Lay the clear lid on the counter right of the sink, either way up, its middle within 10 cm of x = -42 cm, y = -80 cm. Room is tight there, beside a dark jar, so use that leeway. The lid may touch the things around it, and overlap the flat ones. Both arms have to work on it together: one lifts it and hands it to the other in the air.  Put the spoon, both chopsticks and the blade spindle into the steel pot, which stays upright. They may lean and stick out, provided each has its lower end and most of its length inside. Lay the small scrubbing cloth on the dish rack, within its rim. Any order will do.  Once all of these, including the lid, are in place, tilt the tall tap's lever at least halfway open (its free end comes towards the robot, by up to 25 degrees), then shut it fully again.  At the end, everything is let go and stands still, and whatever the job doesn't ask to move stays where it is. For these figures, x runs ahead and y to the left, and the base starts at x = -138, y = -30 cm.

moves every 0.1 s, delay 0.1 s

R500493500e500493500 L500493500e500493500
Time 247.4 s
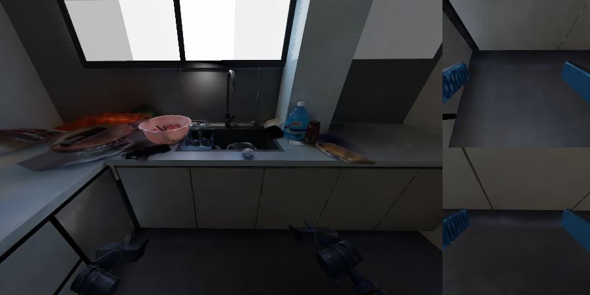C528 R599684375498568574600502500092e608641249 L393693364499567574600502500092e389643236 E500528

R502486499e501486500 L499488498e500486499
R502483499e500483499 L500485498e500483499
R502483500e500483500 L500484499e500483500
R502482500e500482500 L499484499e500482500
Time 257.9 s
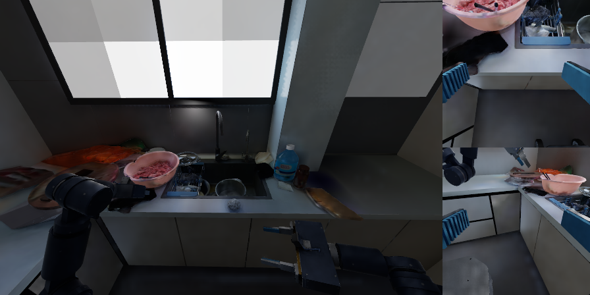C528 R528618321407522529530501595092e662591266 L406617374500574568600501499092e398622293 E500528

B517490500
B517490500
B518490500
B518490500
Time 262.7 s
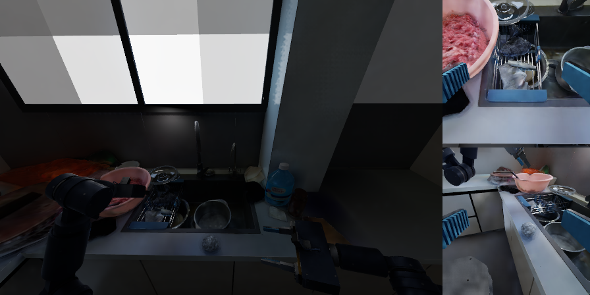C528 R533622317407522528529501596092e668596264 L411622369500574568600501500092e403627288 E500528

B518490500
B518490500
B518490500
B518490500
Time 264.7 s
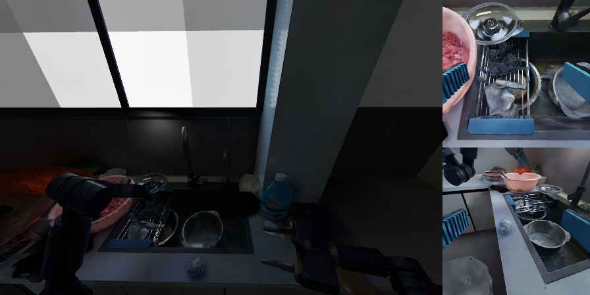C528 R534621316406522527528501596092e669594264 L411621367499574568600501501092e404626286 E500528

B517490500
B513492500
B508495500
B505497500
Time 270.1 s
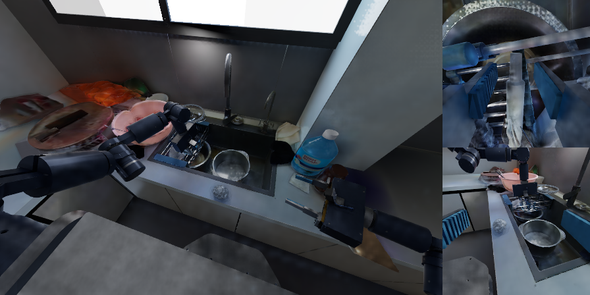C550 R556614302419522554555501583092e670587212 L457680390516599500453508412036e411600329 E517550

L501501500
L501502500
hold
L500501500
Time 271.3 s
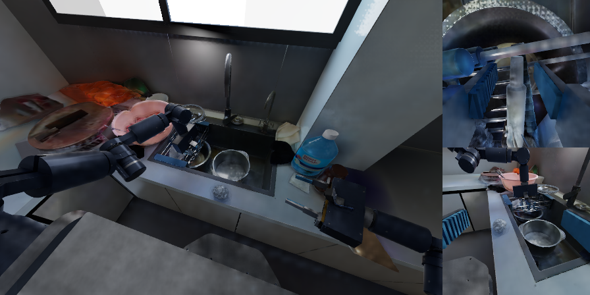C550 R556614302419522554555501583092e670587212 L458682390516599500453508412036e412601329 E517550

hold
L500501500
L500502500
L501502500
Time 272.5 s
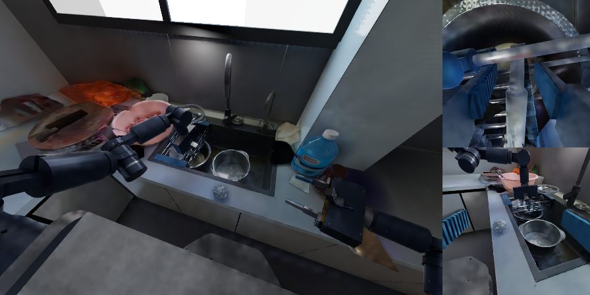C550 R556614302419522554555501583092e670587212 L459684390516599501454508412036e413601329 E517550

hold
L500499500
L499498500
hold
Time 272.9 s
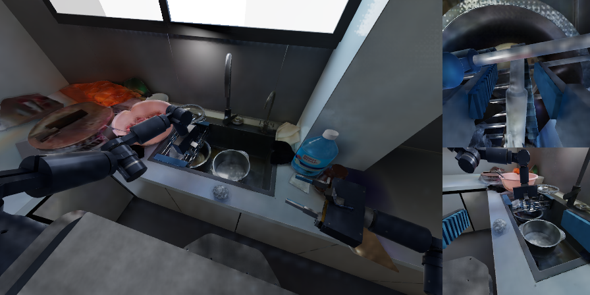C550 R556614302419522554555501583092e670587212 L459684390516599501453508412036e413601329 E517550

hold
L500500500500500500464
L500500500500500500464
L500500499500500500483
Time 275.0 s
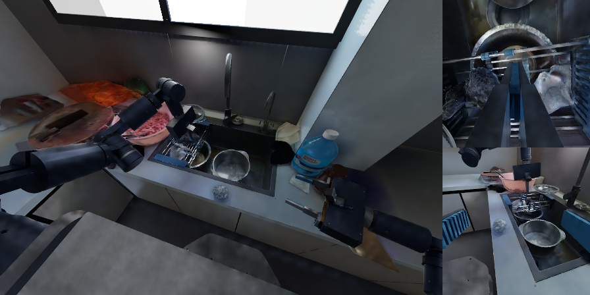C550 R556614302419522554556501583092e670587212 L459655390517598501455509411000e410594333 E517550

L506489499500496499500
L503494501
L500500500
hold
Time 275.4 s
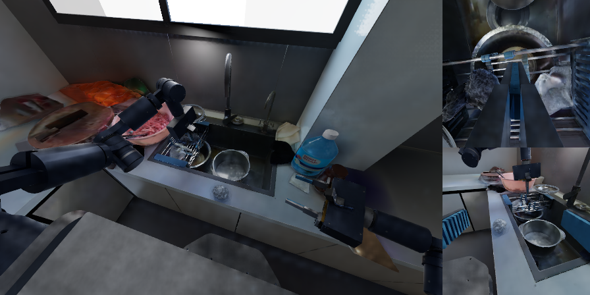C550 R556614302419522554555501583092e670587212 L460654390518598502457509410000e410594333 E517550

hold
L496504502500499501532
L492508504501499501532
L488513505502499501519
L486517507502499502500
L484518508502499502500
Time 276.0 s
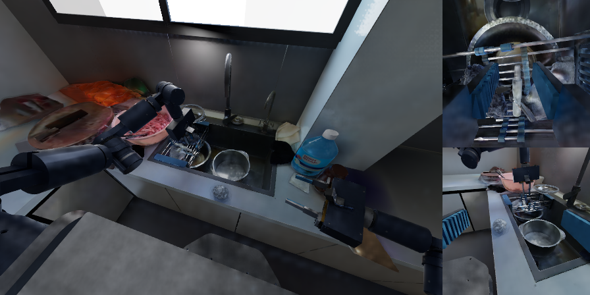C550 R556614302419522554555501583092e670587212 L457658392516599503458510410033e408596332 E517550

L484517508503499502500
L487514506502499502500
L490511504502499501500
L495506502
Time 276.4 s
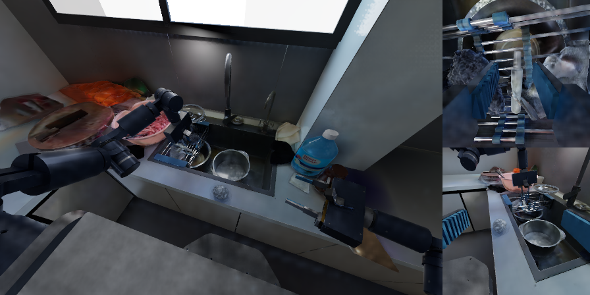C550 R556614302419522554555501583092e670587212 L451665395514599506459512410033e406598331 E517550

L498502500
hold
hold
L501507501500501500500
L501513501500503501500
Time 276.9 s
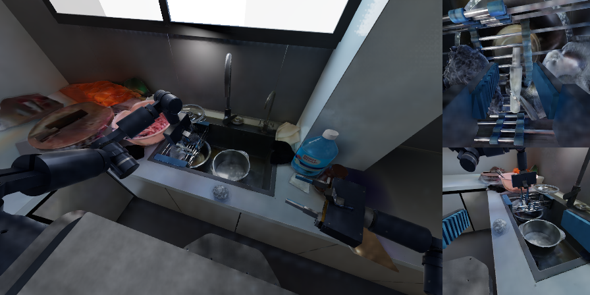C550 R556614302419522554555501583092e670587212 L449667395513599507459512410033e405599330 E517550

L501518501
L503522501
L503522501
L503521501
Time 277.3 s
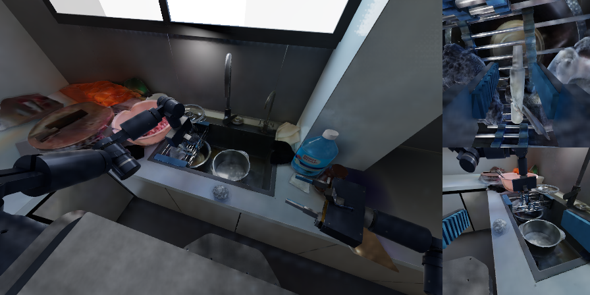C550 R556614302419522554555501583092e670587212 L450675396512599507457512411033e407600330 E517550

L503517501
L503513501
L501506501
hold
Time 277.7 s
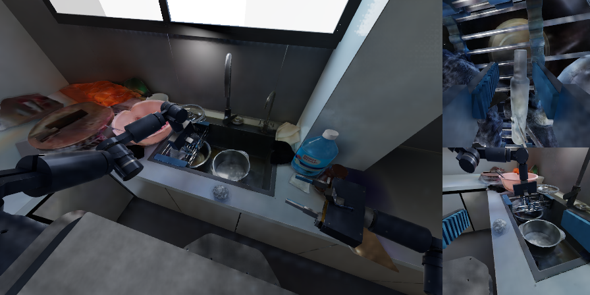C550 R556614302419522554555501583092e670587212 L451681397513599508457513411033e409600329 E517550

hold
hold
L500501499
L500502499
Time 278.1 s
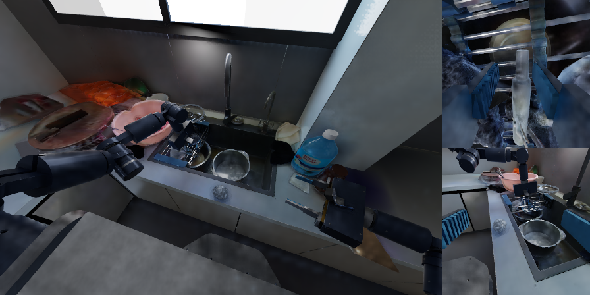C550 R556614302419522554555501583092e670587212 L451681397513599508457513411033e409600329 E517550

L500502499
L500500500
hold
L500500499
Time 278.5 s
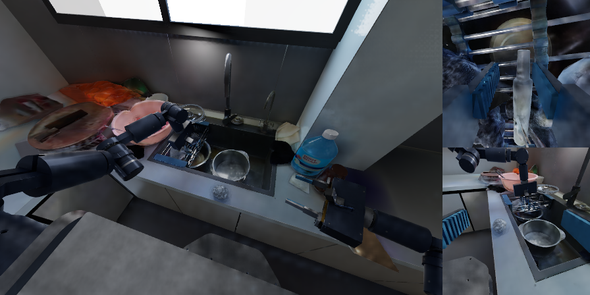C550 R556614302419522554556501583092e670587212 L451681398513599509457513411032e410600329 E517550

L500499500
L500498500
hold
hold
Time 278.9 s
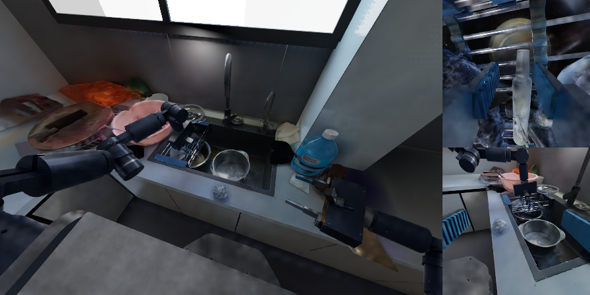C550 R556614302419522554555501583092e670587212 L451681397512599508457513411032e410600329 E517550

L500500500500500500468
L500500500500500500468
L500500500500500500487
L500501498
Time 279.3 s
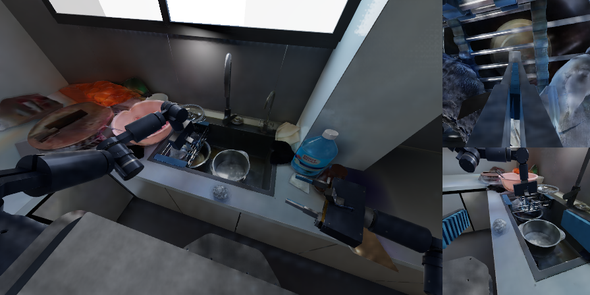C550 R556614302419522554555501583092e670587212 L451681398513599508457513411000e410600329 E517550

hold
hold
hold
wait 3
L500500500500500500523
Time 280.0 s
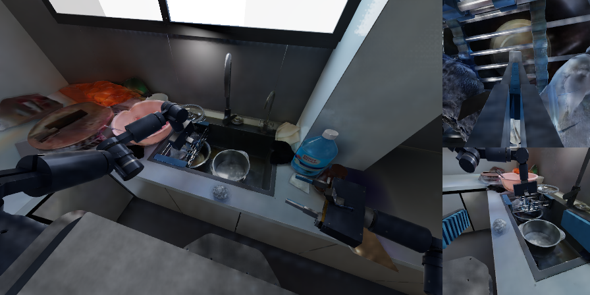C550 R556614302419522554555501583092e670587212 L451681397513599508456513411000e410600329 E517550

L500500500500500500523
L500500500500500500511
hold
hold
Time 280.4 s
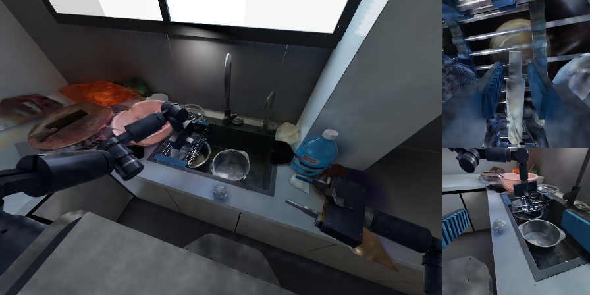C550 R556614302419522554555501583092e670587212 L451681397512599508456513411024e410600329 E517550

hold
L501499499
L503499498
L504499498
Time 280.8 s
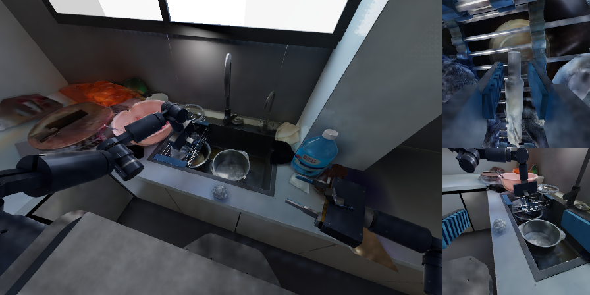C550 R556614302419522554556501583092e670587212 L451681397512599508457513411024e410600329 E517550

L504499498
L503500499
hold
hold
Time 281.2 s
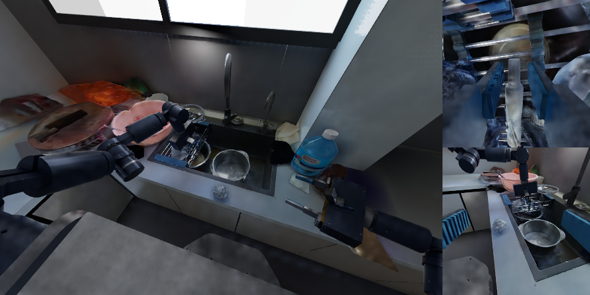C550 R556614302419522554556501583092e670587212 L453681396513599508457513411024e410601329 E517550

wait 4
L500501500
L500502500
hold
L500501501
L500500500
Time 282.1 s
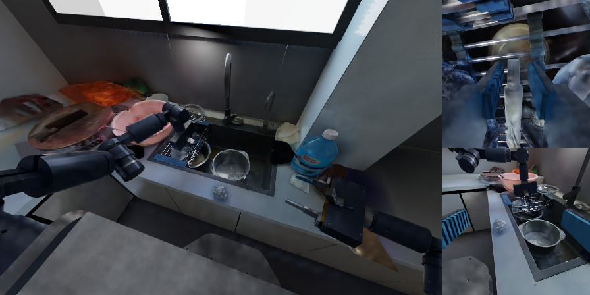C550 R556614302419522554556501583092e670587212 L453681396513599508457512411024e410601329 E517550

L500500500
hold
hold
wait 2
L500493500
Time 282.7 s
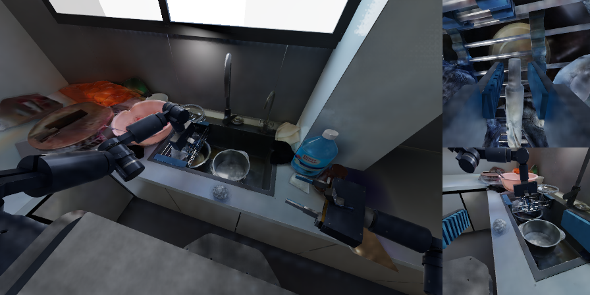C550 R556614302419522554556501583092e670587212 L453681396512599508457513411024e410601329 E517550

L499486500
L502482500
L505480499
L513489497
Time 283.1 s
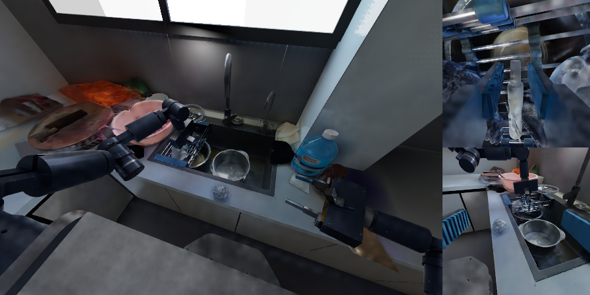C550 R556614302419522554556501583092e670587212 L454676396512599507456512411024e411600329 E517550

L520500495
L515510496
L506517498
L502515500
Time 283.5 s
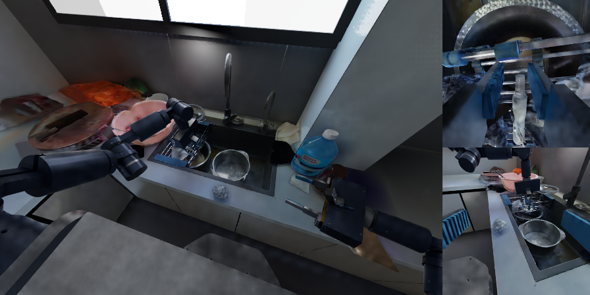C550 R556614302419522554556501583092e670587212 L459677395513599508457512411024e413600329 E517550

L501512500
L500506500
hold
hold
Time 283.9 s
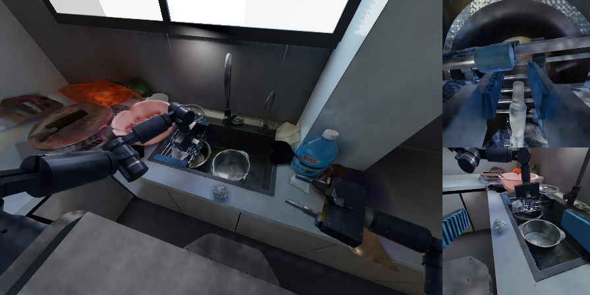C550 R556614302419522554556501583092e670587212 L459681394512599507457512411024e415601329 E517550

hold
L500501500
L500502500
L500502500
hold
L499502500
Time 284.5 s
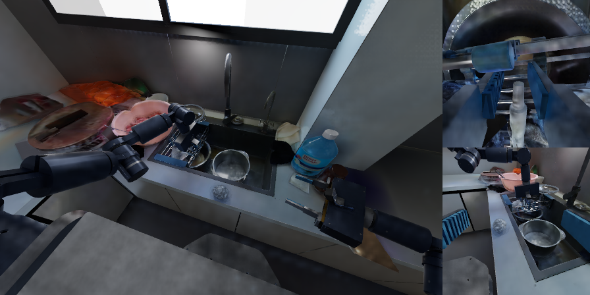C550 R556614302419522554556501583092e670587212 L459681395513599508457512411024e415601329 E517550

L499502500
L499502500
L500502500
L500502500
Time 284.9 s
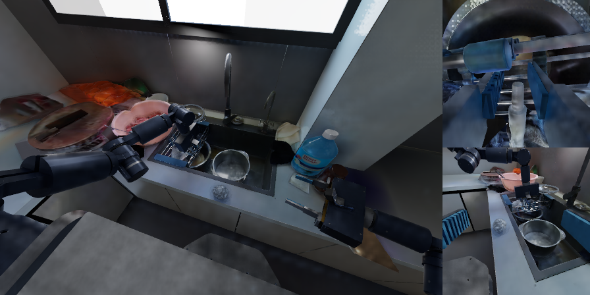C550 R556614302419522554556501583092e670587212 L459682395513599508457512411024e415601329 E517550

L500502500
L499502500
L498501500
L498501501
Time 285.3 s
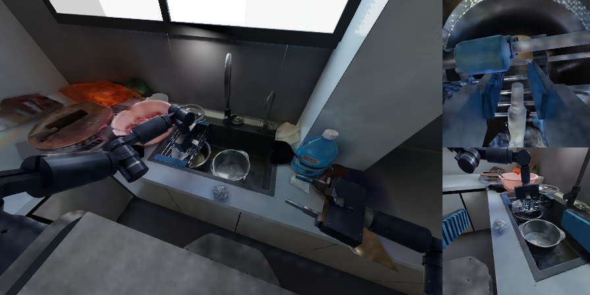C550 R556614302419522554556501583092e670587212 L459683395512599508457512411024e415601329 E517550

L498501501
hold
L499501501
L498501501
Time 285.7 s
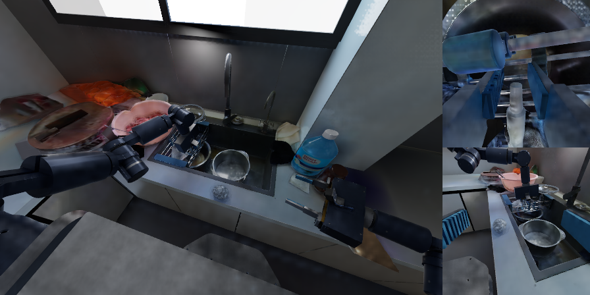C550 R556614302419522554556501583092e670587212 L458684394512599507456512411024e415601329 E517550

L498500501
L498500501
L498500501
L498500501
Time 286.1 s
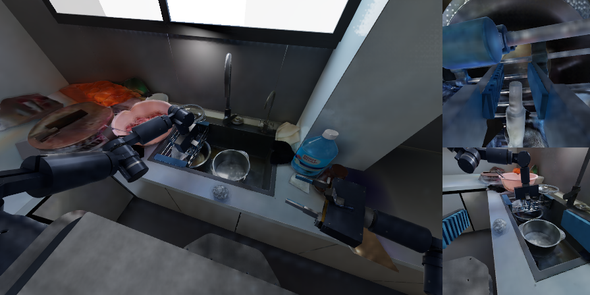C550 R556614302419522554556501583092e670587212 L458684395512599507456512411024e415601329 E517550

L498500501
L498500501
L498499501
L498500500
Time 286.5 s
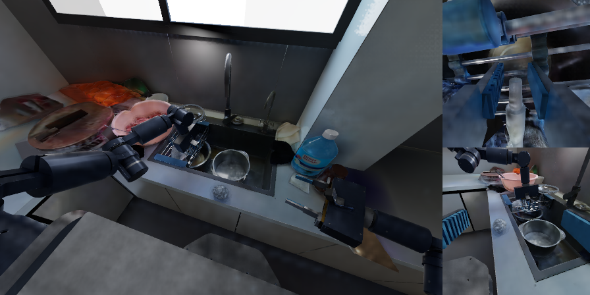C550 R556614302419522554556501583092e670587212 L457684395512599507456512411024e414601329 E517550

L498500500
L498500501
L498500501
L498500501
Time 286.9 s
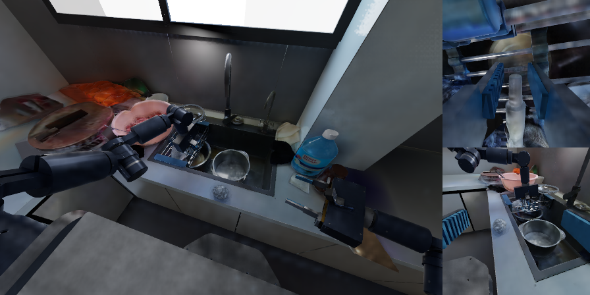C550 R556614302419522554556501583092e670587212 L456684395512599507456512411024e414601329 E517550

L498500501
L498500501
L498500501
hold
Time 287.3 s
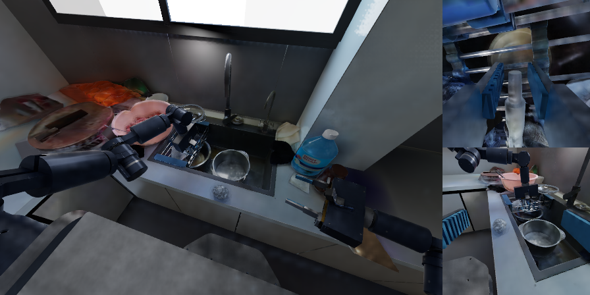C550 R556614302419522554556501583092e670587212 L455684396512599507456512411024e414600329 E517550

L499499501
L498500501
L498500501
L498500501
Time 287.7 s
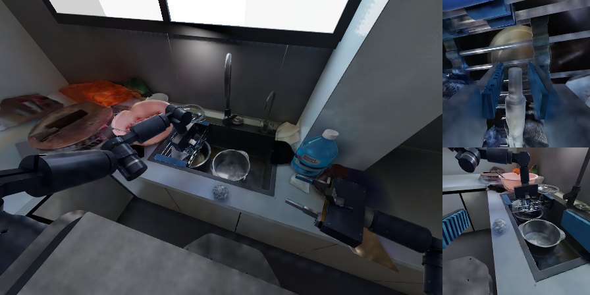C550 R556614302419522554556501583092e670587212 L454684396512599507456512411024e413600329 E517550

hold
hold
hold
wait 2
L500500500500500500477
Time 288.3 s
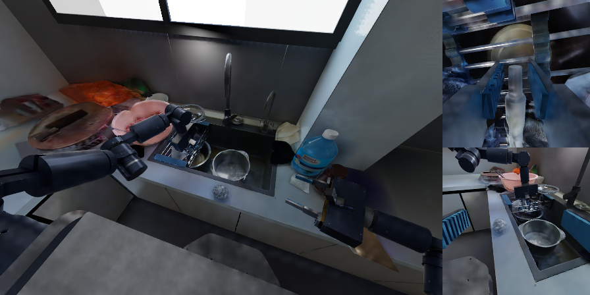C550 R556614302419522554556501583092e670587212 L454684396512599507456512411024e413600329 E517550

L500500500500500500477
L500500500500500500486
L500500500500500500486
L500500500500500500486
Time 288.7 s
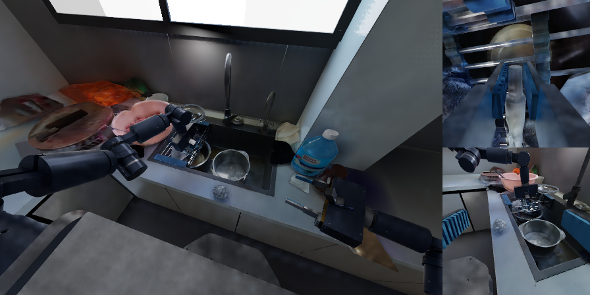C550 R556614302419522554556501583092e670587212 L454684396512599507456512411015e413600329 E517550

hold
hold
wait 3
L501495499
L502491499
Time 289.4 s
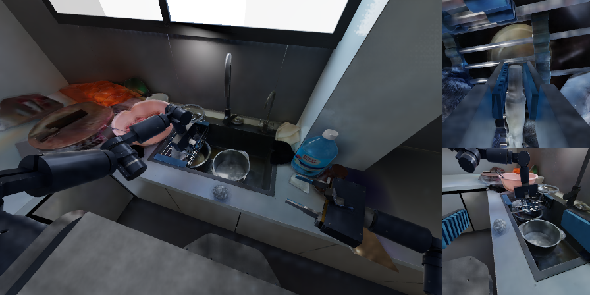C550 R556614302419522554556501583092e670587212 L454684397512599507456512411015e413600329 E517550

L503487499
L504484498
L504478497
L505473497
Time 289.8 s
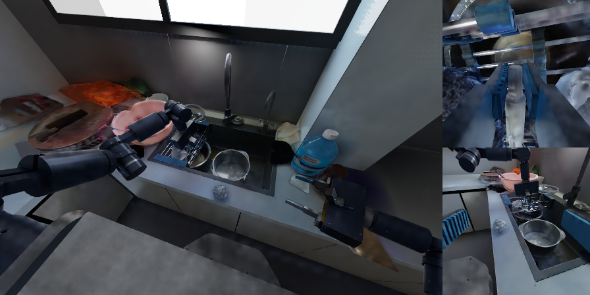C550 R556614302419522554556501583092e670587212 L456678396512599508456512411015e412600330 E517550

L505471497
L505470497
L504476498
L504481499
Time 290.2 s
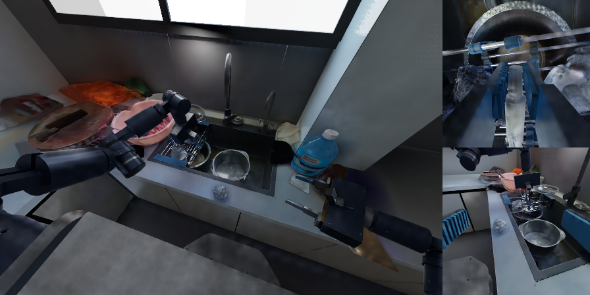C550 R556614302419522554556501583092e670587212 L458666395512599508456512411015e412598331 E517550

L502490499
hold
hold
hold
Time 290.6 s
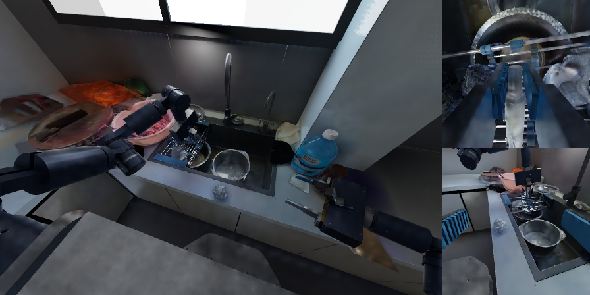C550 R556614302419522554556501583092e670587212 L459661395512599508456513411015e412596331 E517550

L509493496
L517486492
L529481487500499499490
L538479484500498499490
L546487485499489494490
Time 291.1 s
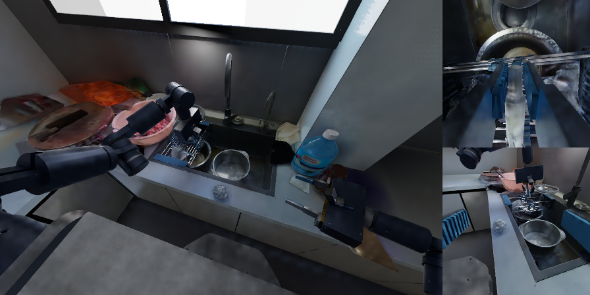C550 R556614302419522554556501583092e670587212 L468656390513599507459512410015e416596331 E517550

L552495486498480489490
L555499486498478488490
L556501487498478488490
L556501487499479488490
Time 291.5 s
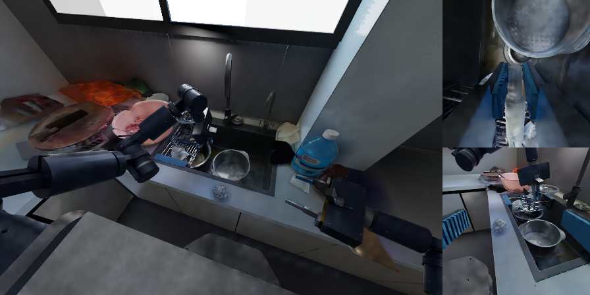C550 R556614302419522554556501583092e670587212 L490653384525596511490514402015e427600327 E517550

L555501487499479489490
L552506488498479489490
L549510489498479488490
L537526492498479488490
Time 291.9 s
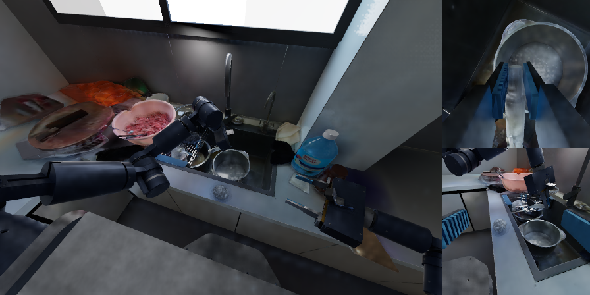C550 R556614302419522554556501583092e670587212 L514654380538591520526510404015e438606317 E517550

L526541495499479488490
L517539497499483491490
L510532498499487494490
L505516499499493496490e497507495
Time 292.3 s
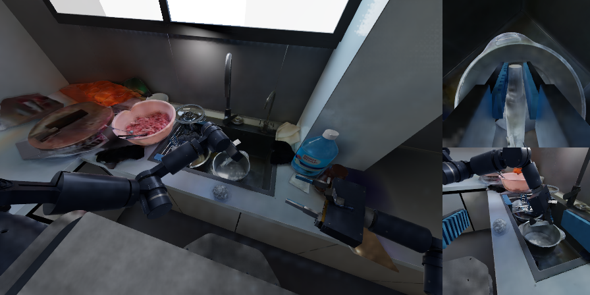C550 R556614302419522554556501583092e670587212 L524669378544585530554502416015e442615306 E517550

L501503499e495501503
hold
hold
hold
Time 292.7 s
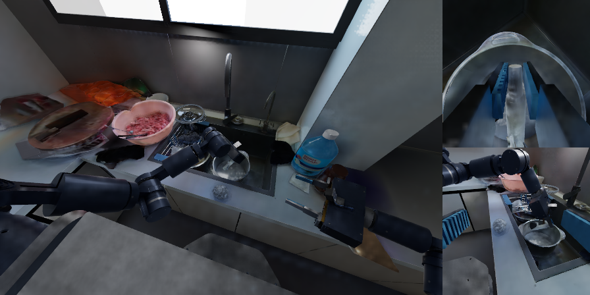C550 R556614302419522554556501583092e670587212 L525672377545584531557500418015e441617305 E517550

hold
L501511500
L501521500
L500532501
L501541501
L501538501
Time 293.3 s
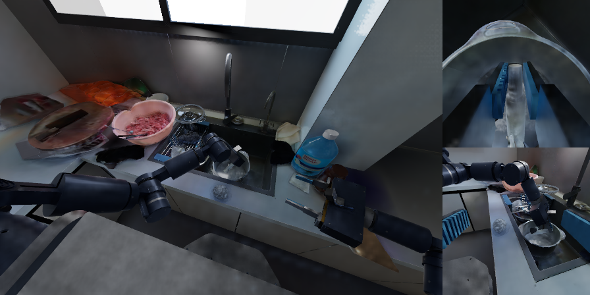C550 R556614302419522554556501583092e670587212 L526683378545584531557500418015e441617305 E517550

L501533501
L501526501
L500519501e501493508
L500513501e500494507
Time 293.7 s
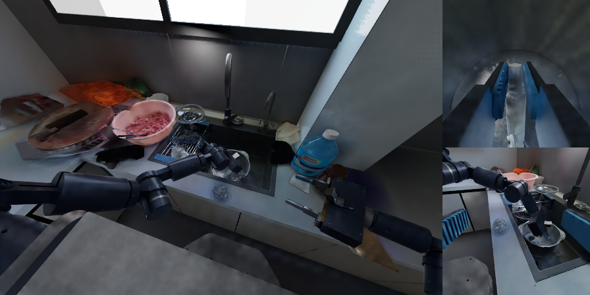C550 R556614302419522554556501583092e670587212 L525697378545584531557500418015e442615306 E517550

L500509501
L501504500
hold
hold
